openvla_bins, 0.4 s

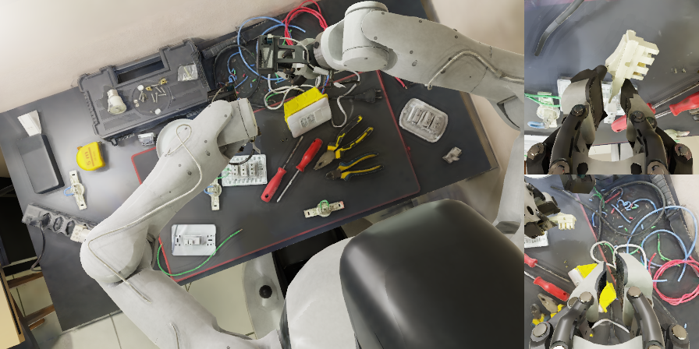R 40 -231 919, -57 3 82, 4 -100 6, 9. L -44 -90 1060, 8 4 100, 95 -29 -6, 13. Camera 1110, 0 -6 -100

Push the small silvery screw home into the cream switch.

128 128 128 128 128 128 20 130 127 147 125 119 132 0
